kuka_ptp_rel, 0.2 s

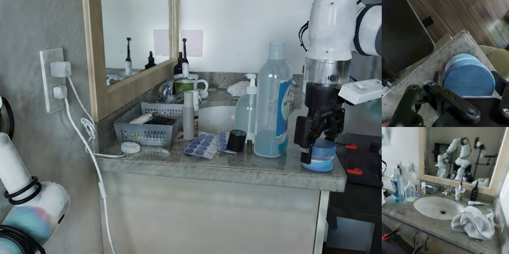R joints 22 -3 33 -154 4 151 81, 241 334 20, -1 0 -100, 51 86 -1, 84. Camera 248 1118 315, 33 -90 -29, -94 -35 0

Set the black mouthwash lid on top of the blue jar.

PTP_REL {A1 0.01, A2 0.32, A3 0.02, A4 0.06, A5 0.03, A6 0.17, A7 0.13}
GRIP(87.6)
